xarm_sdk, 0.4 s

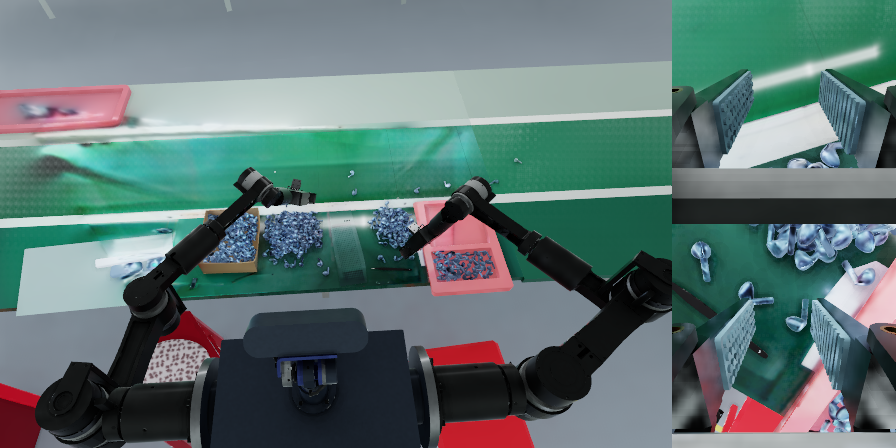R 481 -288 58, 24 14 -96, 54 -84 1, 38. L 726 45 53, 61 -18 -77, -29 -96 0, 45. Camera -136 -35 1152, 56 -2 -83, -6 -100 -1
right.set_servo_cartesian([481.1, -288.0, 57.9, 179.3, -16.1, 32.8])
right.set_gripper_position(381)
left.set_servo_cartesian([726.1, 45.3, 53.1, -179.7, -39.7, -17.1])
left.set_gripper_position(453)

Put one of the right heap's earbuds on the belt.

right.set_servo_cartesian([480.9, -290.8, 56.6, 179.3, -16.1, 32.3])
right.set_gripper_position(369)
left.set_servo_cartesian([727.8, 93.6, 50.4, -180.2, -35.2, -12.3])
left.set_gripper_position(445)
